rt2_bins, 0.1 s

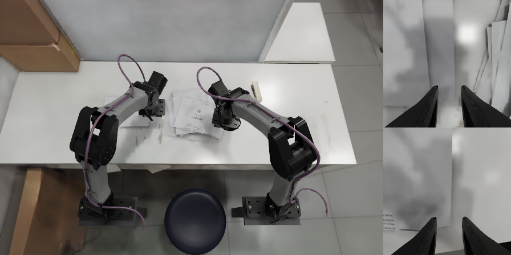R 318 -138 70, 4 -3 -100, -23 -97 2, 28. L 386 153 46, 17 2 -99, 1 -100 -2, 26. Camera -28 8 952, 36 -2 -93, -1 -100 1

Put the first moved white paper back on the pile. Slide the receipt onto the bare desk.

0 128 128 124 128 128 128 181 128 129 124 128 128 129 181
